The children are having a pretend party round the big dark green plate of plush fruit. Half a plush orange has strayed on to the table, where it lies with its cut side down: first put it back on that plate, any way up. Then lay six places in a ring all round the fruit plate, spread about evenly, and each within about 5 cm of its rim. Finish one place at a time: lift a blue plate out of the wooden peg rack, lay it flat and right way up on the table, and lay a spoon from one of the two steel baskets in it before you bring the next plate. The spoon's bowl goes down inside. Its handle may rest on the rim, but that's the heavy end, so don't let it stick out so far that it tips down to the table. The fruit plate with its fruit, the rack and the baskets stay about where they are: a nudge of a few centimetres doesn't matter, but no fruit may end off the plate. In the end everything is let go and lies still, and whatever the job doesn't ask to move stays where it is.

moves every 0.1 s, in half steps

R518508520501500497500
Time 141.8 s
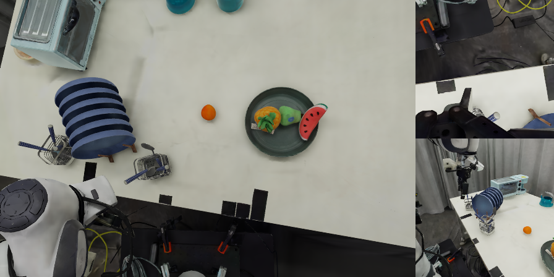C579 R401657221473594480406480529089e446571121

R537518543503502497500
R554526561504502494500
R564530574504500494500
R566530580502498495500
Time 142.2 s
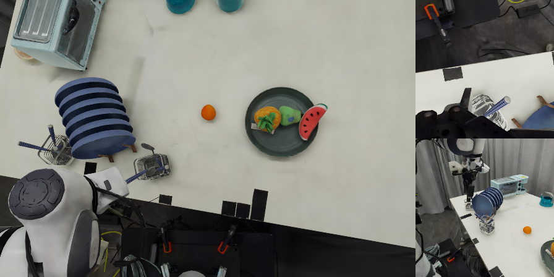C579 R408661228475595483407482531089e445570125

R565526582502498495500
R564524585504498494500
R564522585503498492500
R546512563502496495500
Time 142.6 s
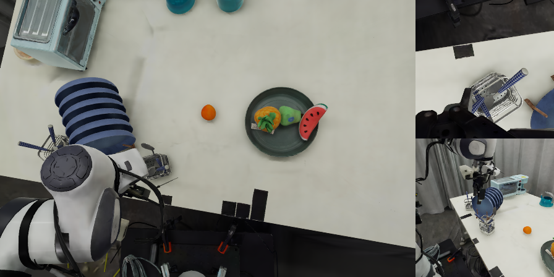C579 R417666239478596485407484532089e444568134

R546514563501498493500
R550516568505498491500
R558520577506498489500
R545516561505498491500
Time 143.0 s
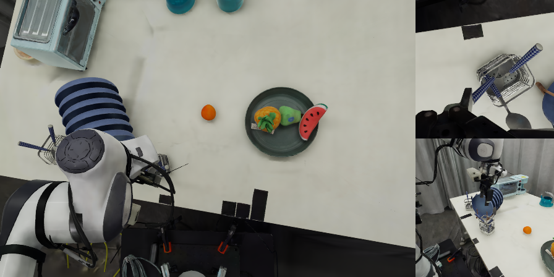C579 R424670247482598487406487532089e444568141

R546520565507498490500
R551524569508500488500
R558528577511500484500
R545520561506500489500
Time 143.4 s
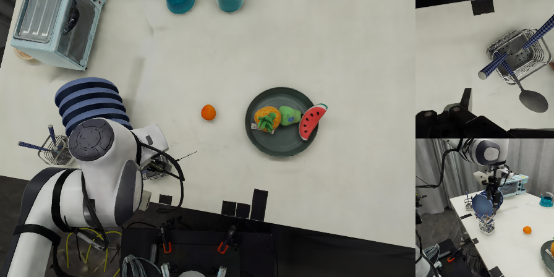C579 R430674255488599492406491532089e445568148

R543524562504502489500
R544526570503502492500
R551532580504502489500
R540526565503502492500
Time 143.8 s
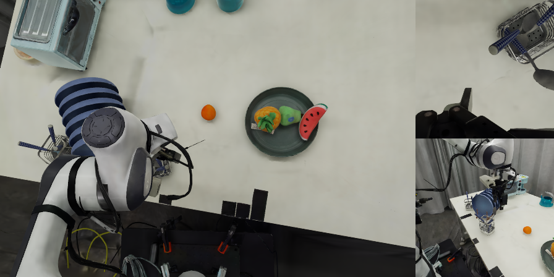C579 R436679263491600495406493532089e445568155

R541530567501502493500
R541532572
R549536581502502495500
R538526566
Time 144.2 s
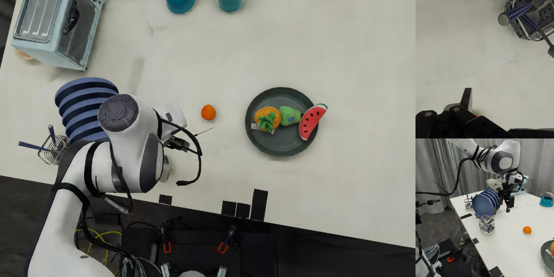C579 R442684272493600496406495534089e446570164

R542530569
R543532573500500496500
R550536583502498495500
R541528567
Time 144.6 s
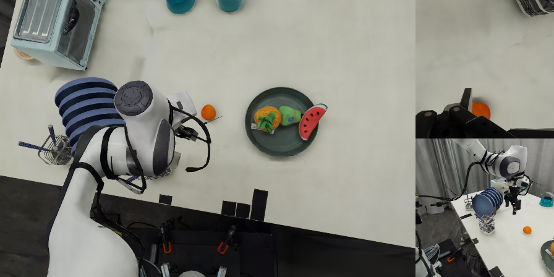C579 R447689280495600497406496535089e448573173

R542532569502498495500
R544534574502498495500
R550538583502498495500
R541530567500496496500
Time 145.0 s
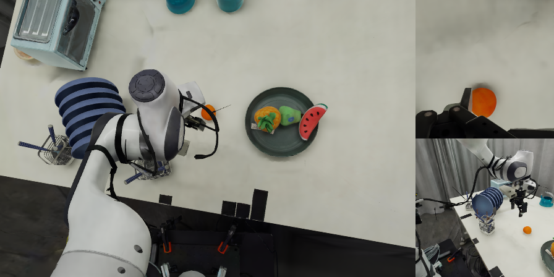C579 R452695288496600498407497536089e449577181

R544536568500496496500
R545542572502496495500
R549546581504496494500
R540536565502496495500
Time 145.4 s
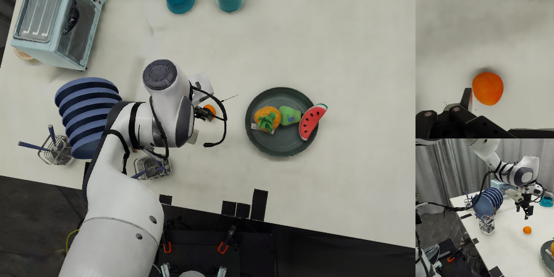C579 R457701296498600499407498536089e451582190

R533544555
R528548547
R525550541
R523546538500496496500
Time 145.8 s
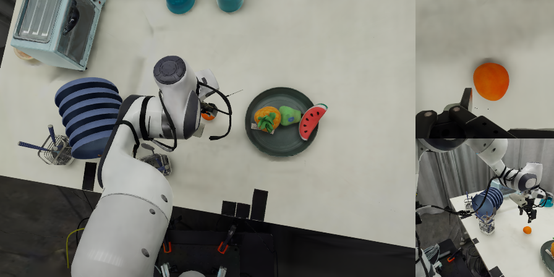C579 R460709301498600499407498536089e452587196

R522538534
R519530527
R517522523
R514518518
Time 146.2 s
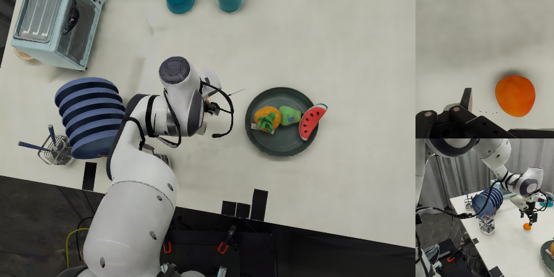C579 R461714303498600499407499536089e453590200

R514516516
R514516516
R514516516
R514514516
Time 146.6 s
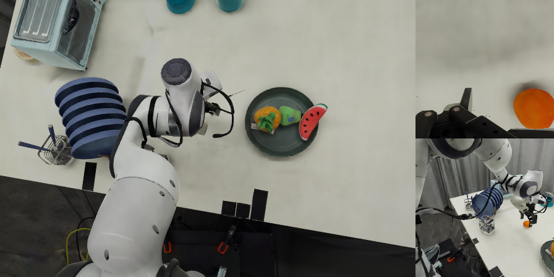C579 R461717303498600499407499536089e453591201

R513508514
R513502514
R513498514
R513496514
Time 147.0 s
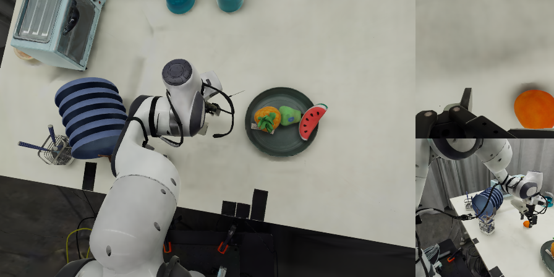C579 R461718303498600499407499536089e453592202

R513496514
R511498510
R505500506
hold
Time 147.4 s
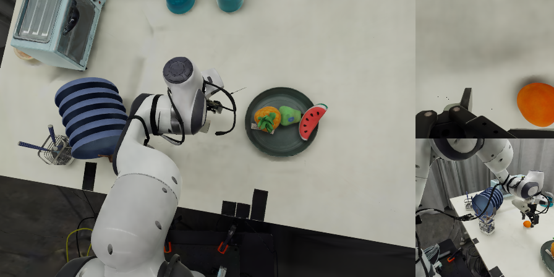C579 R463718305500600500406500535089e453592202

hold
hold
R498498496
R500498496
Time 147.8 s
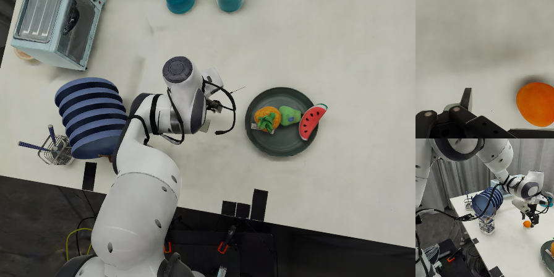C579 R463718305500600500406500534089e453593203

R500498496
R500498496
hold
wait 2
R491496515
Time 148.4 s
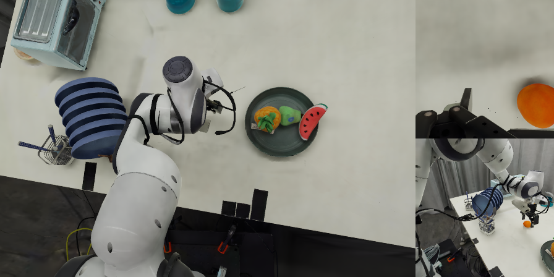C579 R463718305500600499406500534089e453593203

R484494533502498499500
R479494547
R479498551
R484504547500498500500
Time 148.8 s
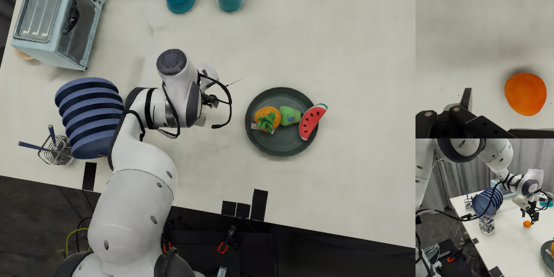C579 R459716310500600500405500532089e452594204

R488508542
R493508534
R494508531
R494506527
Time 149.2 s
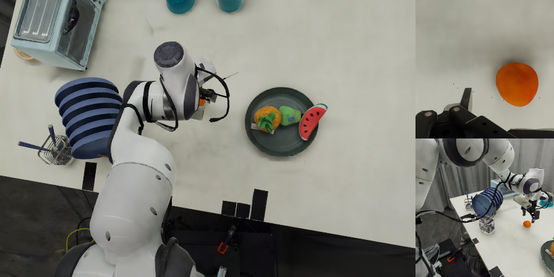C579 R458716314500600500405500531089e452597207

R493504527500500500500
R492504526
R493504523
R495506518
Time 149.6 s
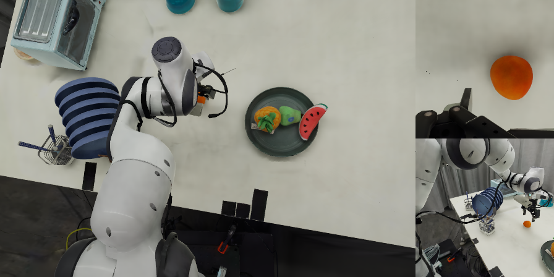C579 R457716317500600500405500531089e451599208

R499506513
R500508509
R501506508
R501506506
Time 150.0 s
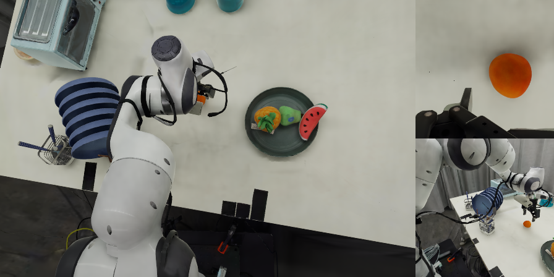C579 R457716317500600500405500530089e451600209

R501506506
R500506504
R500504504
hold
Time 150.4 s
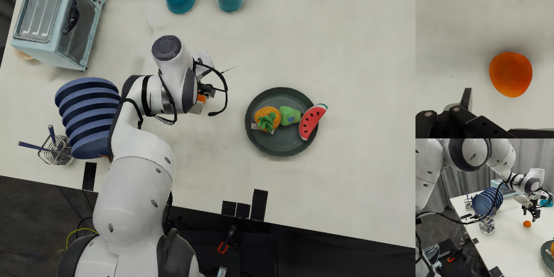C579 R457716318500600500405500531089e451600209

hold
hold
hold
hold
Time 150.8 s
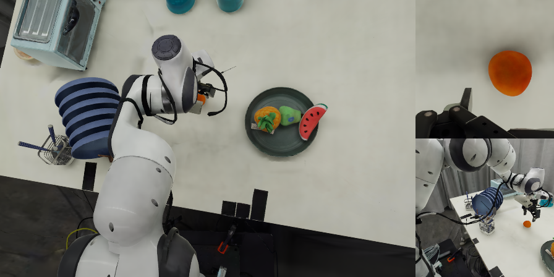C579 R457716318500600500405500531089e451601210

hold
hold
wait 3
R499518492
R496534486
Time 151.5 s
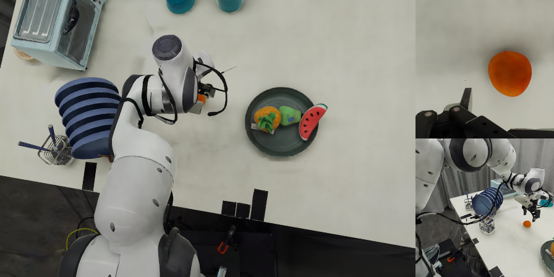C579 R457717318500600500405500532089e452601210

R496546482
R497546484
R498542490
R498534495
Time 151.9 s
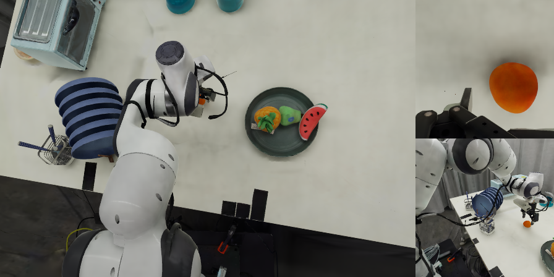C579 R456723316500600498405500531089e452603211

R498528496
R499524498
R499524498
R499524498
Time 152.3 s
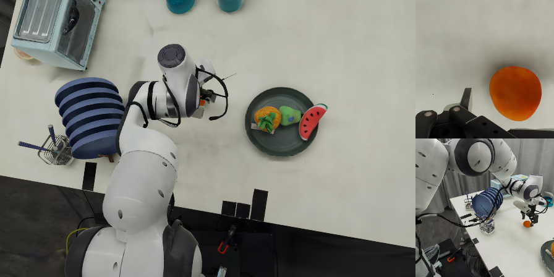C579 R456726316499600498405500531089e452604212

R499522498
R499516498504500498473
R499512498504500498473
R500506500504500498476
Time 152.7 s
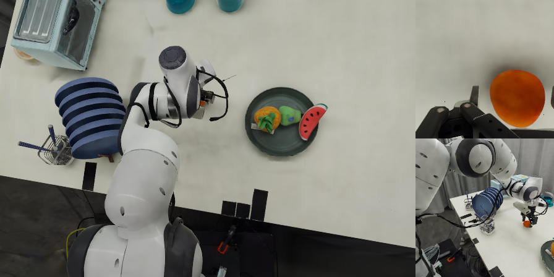C579 R456728316500600498405500531070e452605213

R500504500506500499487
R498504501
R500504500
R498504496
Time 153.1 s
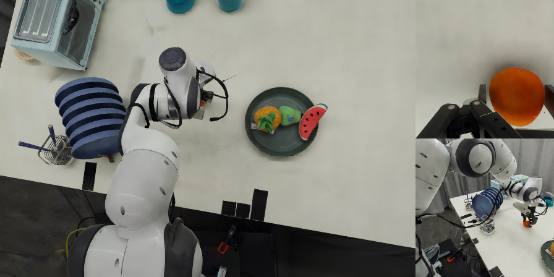C579 R456729316500600500405500531062e452605213

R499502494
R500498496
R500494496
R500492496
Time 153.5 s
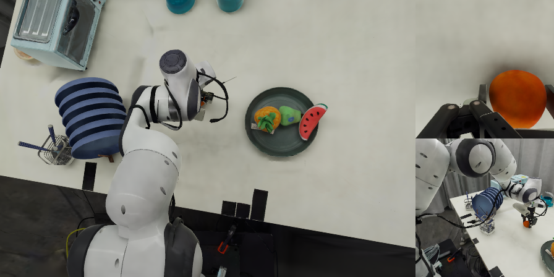C579 R456730316500600500405500531062e452605212

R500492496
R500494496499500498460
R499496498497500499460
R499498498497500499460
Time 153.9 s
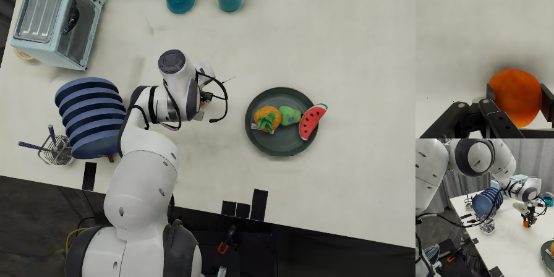C579 R456729316500600501405500531048e452604212

R503500497497500499460
R504502498497500499460
R504502498498500501460
hold
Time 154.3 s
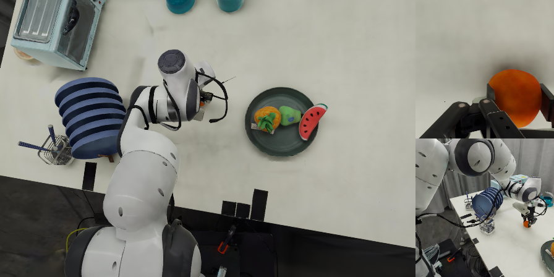C579 R456729316500600500405500531047e451604212

hold
hold
hold
hold
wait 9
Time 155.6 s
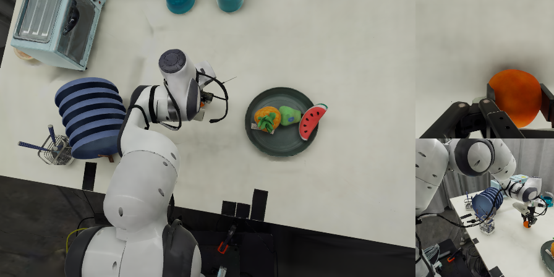C579 R456729316500600500405500532047e451604212

hold
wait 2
R498472501
R498444501
R511402495
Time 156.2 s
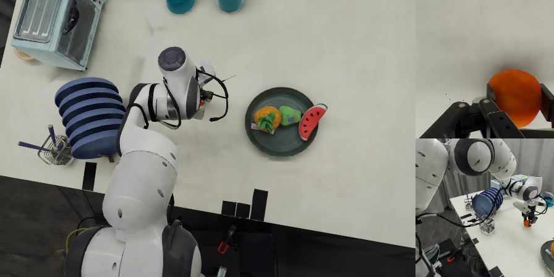C579 R457726316500600500405500531047e452603211

R521368488
R546352475
R564352467
R577362457
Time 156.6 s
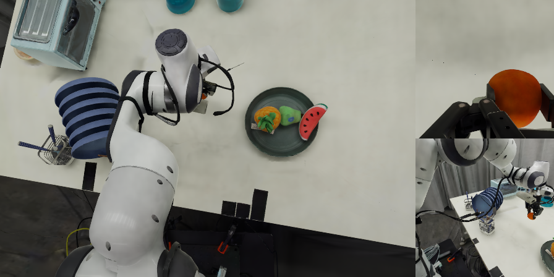C579 R463705316499600500405499531047e453595205

R583372450
R583380445
R582384444
R585386445
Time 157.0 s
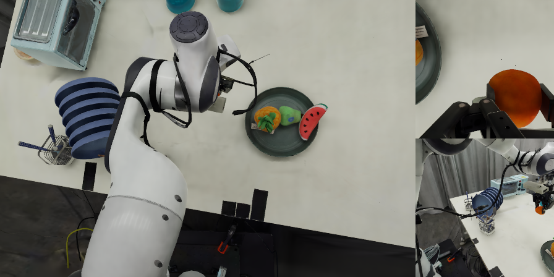C579 R477686311499600500405499531047e457588197

R589390445
R594396451
R598402459
R585420469
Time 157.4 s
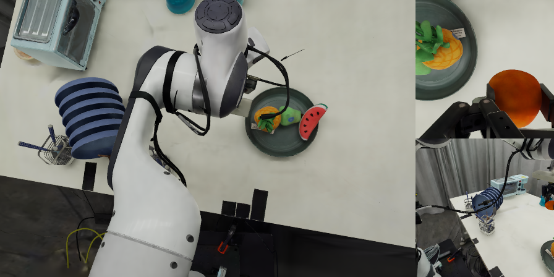C579 R492670304499600500405499531047e459583191

R569438478
R540464487
R519484494
R505496496
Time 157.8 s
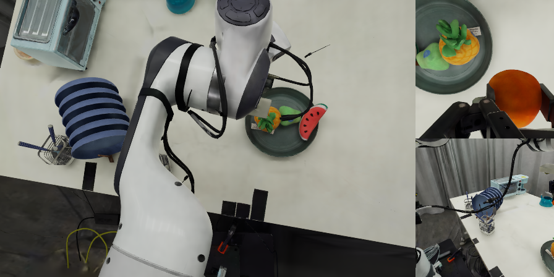C579 R499664302499600500405499531047e461583189

hold
hold
R515510476503498497490
R530520454505494498490
R544532432507492497490
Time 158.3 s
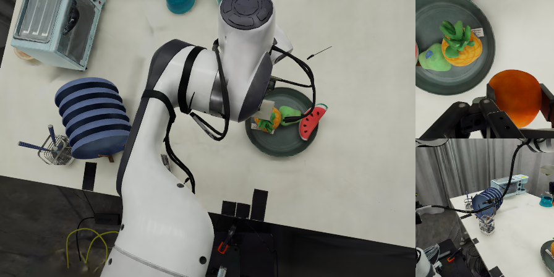C579 R501666300499600500404499529047e461582188

R550538416510492498490
R547540409512492497490
R541542405512490497490
R535544406512490497490
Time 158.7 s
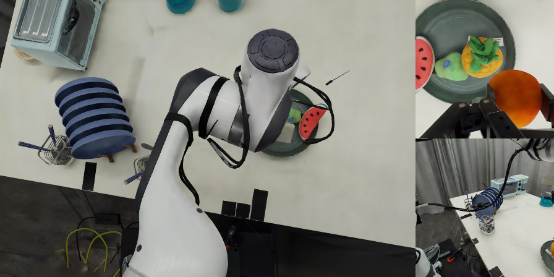C579 R510672290500600503403499524047e462578181

R532546405512490497490
R518534428510494498490
R516536429510494498490
R518540428512494497490
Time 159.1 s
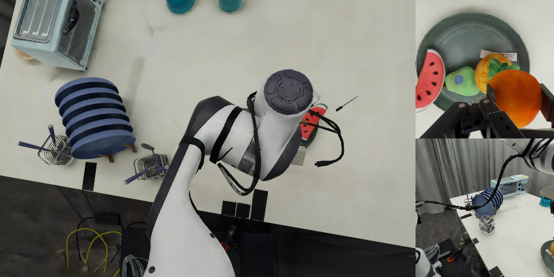C579 R515678280500600506402499521047e461575176

R524548421512492497490
R517536435510494498490
R520540436510494498490
R523542439512492497490
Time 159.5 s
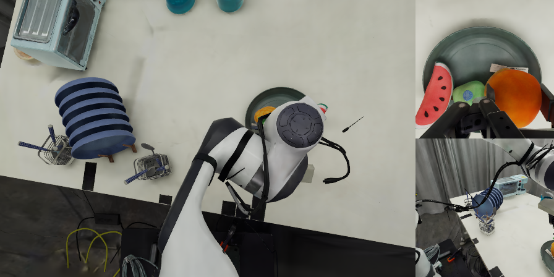C579 R519685272500600509402498517047e462574172

R530552434514492496490
R539560456514490496490
R546566480514490496490
R550566504514488496490
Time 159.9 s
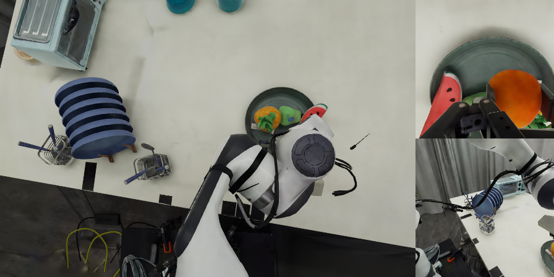C579 R525693267499599515401497512047e463574172

R549576526511490495490
R548582540509490496490
R543576547508492494490
R536582547506494495490
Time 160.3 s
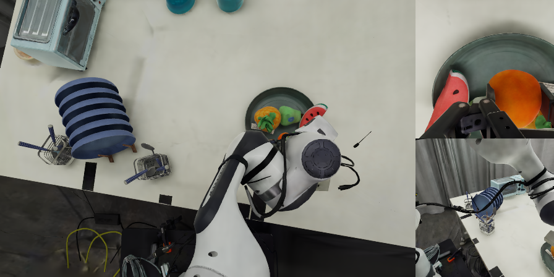C579 R530704270499598518400498507047e468579179

R531584539506496495490
R522568530505498498490
R517564519
R515554513
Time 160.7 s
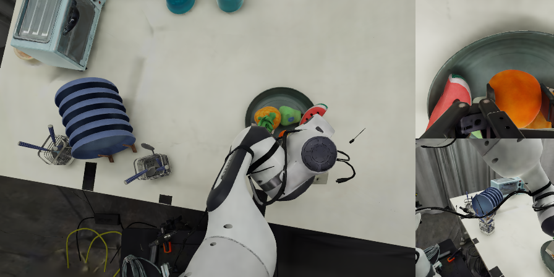C579 R532714273499598519400498506047e472584186

R512548512
R511538510
R509534509
R509528509
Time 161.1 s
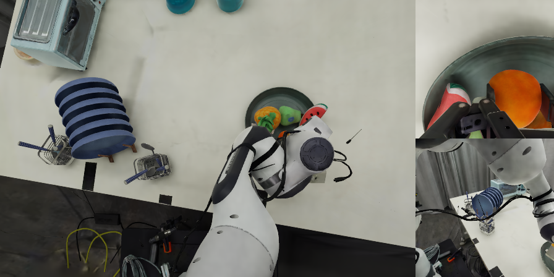C579 R533720273499598519400498506047e474586189

R509526509
R508524507
R508524507
R508524507
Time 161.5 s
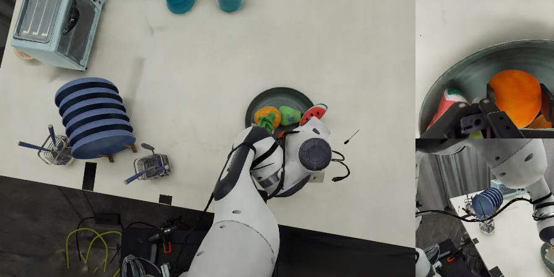C579 R533723273499598519400497506047e475588190

R508520507
R510514507
R510508507
R508504507
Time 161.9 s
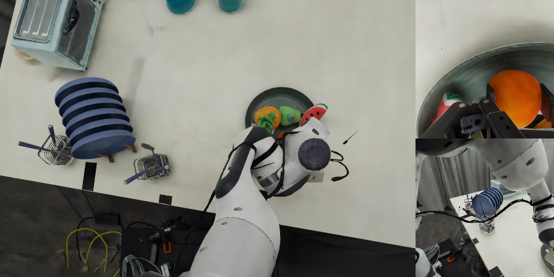C579 R533725273499598519400498506047e476589191

R508502507
R507502506
R506504504
R503504501
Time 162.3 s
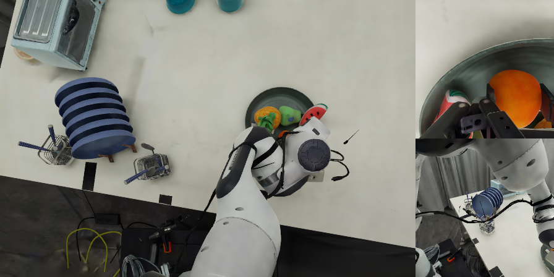C579 R534725274500598521400499506047e476589191

hold
hold
hold
hold
hold
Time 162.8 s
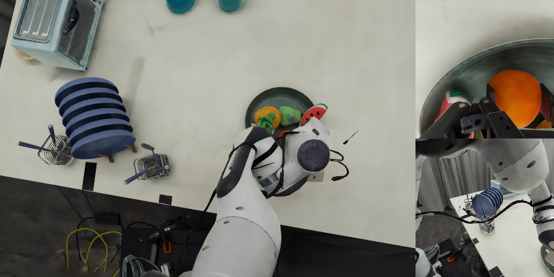C579 R534726274500598521400499506047e476589191

R499498498500500500522
R499498498500500500522
R499498498500500500522
R499498498500500500513
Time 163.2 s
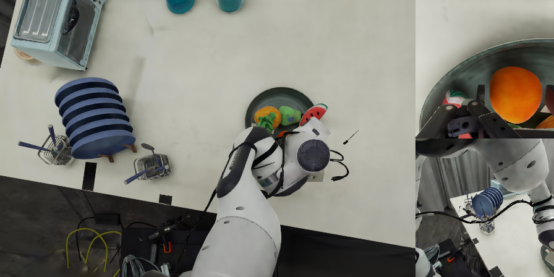C579 R534726274500598521400499506067e476589191

hold
hold
hold
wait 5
R499468498
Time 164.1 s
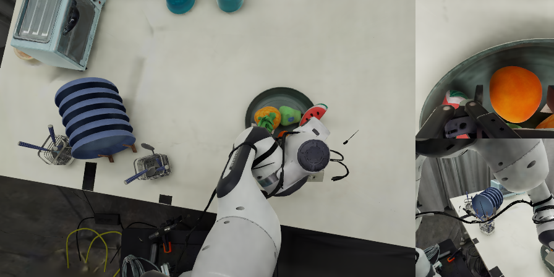C579 R534725274500598521400499506068e476589191

R499436498
R490392493500500500472
R483360486499500503472
R450354466499502507476
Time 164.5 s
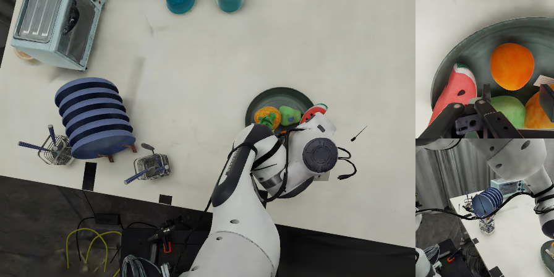C579 R534712276500597524400499505049e473584185

R417362447500506511487
R388384430502510514500
R370402420504512518500
R358412417505512522500
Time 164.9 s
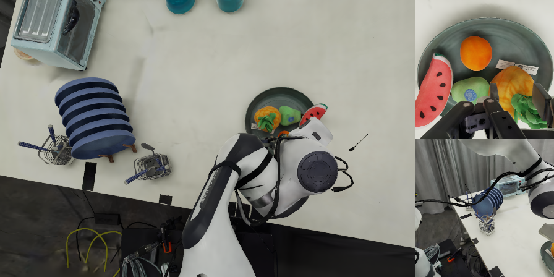C579 R521694270494596528401492507041e463574170

R356414418507512521500
R352414424507512521500
R351412431509512520500
R363422443508512518500
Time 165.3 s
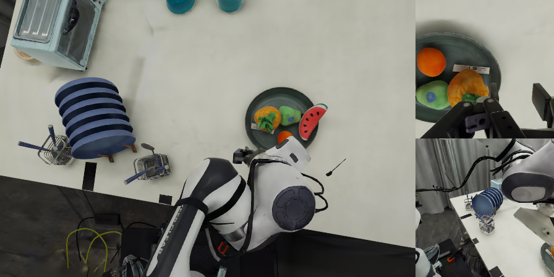C579 R502682262486593533402482510041e452568153

R378434454506512517500
R391444461505510515500
R419460471501508513500
R420464479501508513500
